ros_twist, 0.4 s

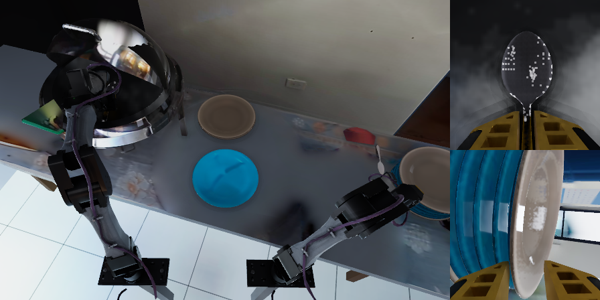R 240 -693 101, 44 -85 -28, 13 -24 96, 25. L 530 370 232, 77 3 -64, 4 -100 0, 8. Camera -166 -40 941, 56 -1 -83, 1 -100 2

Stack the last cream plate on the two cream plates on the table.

right_twist: {linear: {x: -0.002, y: -0.002, z: -0.001}, angular: {x: 0.00, y: 0.00, z: -0.01}}
right_gripper: {position: 0.024}
left_twist: {linear: {x: 0.002, y: -0.014, z: 0.070}, angular: {x: -0.34, y: -0.21, z: 0.27}}
left_gripper: {position: 0.000}
